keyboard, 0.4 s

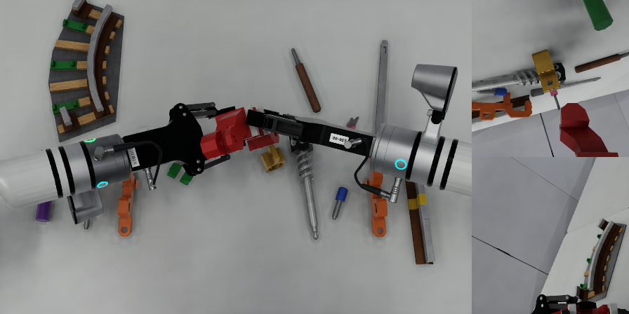R 37 610 282, -90 25 37, 39 83 40, 46. L -9 631 277, 90 26 36, -28 -31 91, 38. Camera 790, 0 93 35, 100 0 0

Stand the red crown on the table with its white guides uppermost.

R> x46 L> x38
